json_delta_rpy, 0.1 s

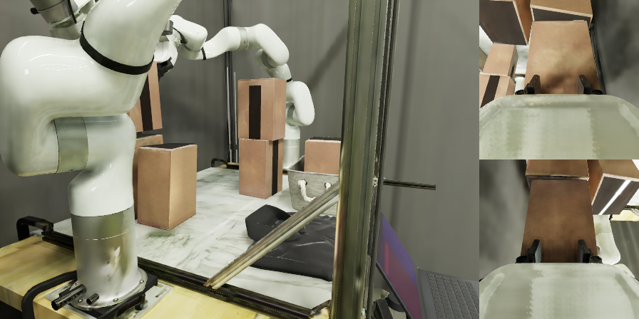R 290 110 404, -6 67 -74, -100 -8 1, 51. L 273 275 403, 5 -66 -75, 100 8 -1, 52. Camera -413 853 330, 44 -88 -19, -90 -44 0

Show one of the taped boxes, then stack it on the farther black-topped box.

{"right": {"position": {"x": -0.5, "y": 1.0, "z": -1.1}, "rotation": {"roll": 0.0, "pitch": 0.0, "yaw": -0.7}, "grip": 0.56}, "left": {"position": {"x": 1.2, "y": 0.5, "z": -1.2}, "rotation": {"roll": 0.1, "pitch": 0.3, "yaw": -0.5}, "grip": 0.56}}
